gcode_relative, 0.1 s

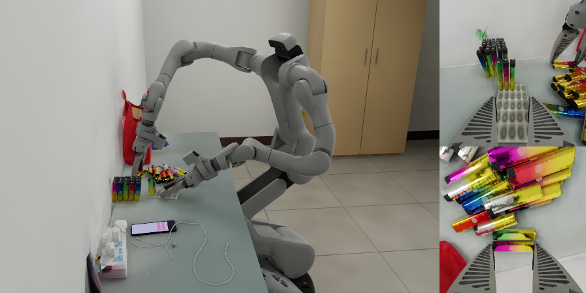R 431 -262 21, 22 -15 -96, 59 81 1, 79. L 383 -11 20, 72 -45 -52, -53 -85 0, 65. Base. Camera 909 1593 826, -41 -85 -34, -90 44 0

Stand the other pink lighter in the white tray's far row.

T1 G91 G1 X-1.3 Y2.4 Z3.6 A0.0 B0.6 C-0.6 S72.7
T2 G91 G1 X0.0 Y0.0 Z0.0 A0.0 B0.0 C0.0 S61.1
